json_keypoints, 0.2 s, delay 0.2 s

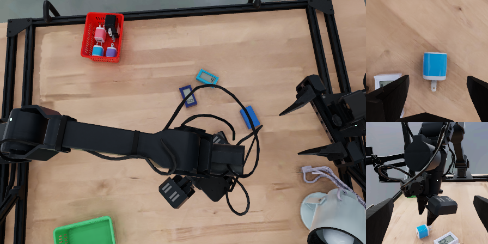R -58 -226 220, -25 97 2, 96 25 -8, 80. L -131 -42 67, -24 -17 -96, -63 78 2, 56. Camera -129 1 722, 21 -2 -98, -8 -100 0
{"right": {"points": [-28.0, -341.6, 217.5, -106.5, -238.3, 223.8, -10.4, -212.9, 215.9]}, "left": {"points": [-102.2, -21.7, 181.3, -154.6, -12.7, 67.2, -106.8, -71.6, 65.8]}}

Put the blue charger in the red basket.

{"right": {"points": [-28.1, -341.6, 217.5, -106.5, -238.2, 223.9, -10.3, -212.9, 215.8]}, "left": {"points": [-102.9, -25.8, 171.1, -155.1, -15.2, 57.1, -108.9, -75.6, 55.6]}}
